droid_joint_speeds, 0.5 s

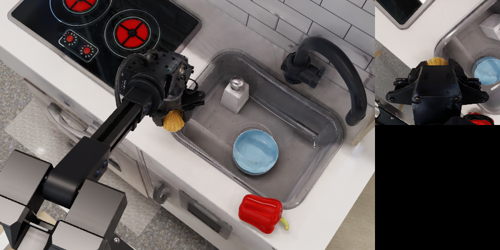R joints 16 7 29 1 54 -33, 270 77 63, 0 0 -100, 75 -66 0, 33. Camera 70 -106 763, 27 21 -94, 61 -79 0

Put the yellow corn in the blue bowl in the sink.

[-0.45, 0.17, -0.19, 0.01, 0.02, -0.46, 0.73]
